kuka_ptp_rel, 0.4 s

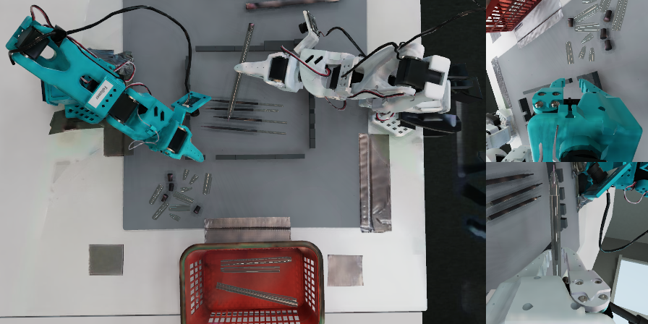R joints 12 -14 80 -41 3, 36 5 62, 14 90 -41, 6 41 91, 9. L joints 40 -54 74 31 15, -103 69 53, -34 -50 -80, 24 77 -59, 17. Camera -117 -19 865, 1 2 -100, 5 -100 -2

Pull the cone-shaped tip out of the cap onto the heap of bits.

R: GRIP(0.0)
L: PTP_REL {A1 -11.80, A2 4.26, A3 3.62, A4 -16.74, A5 -8.43}
L: GRIP(22.0)
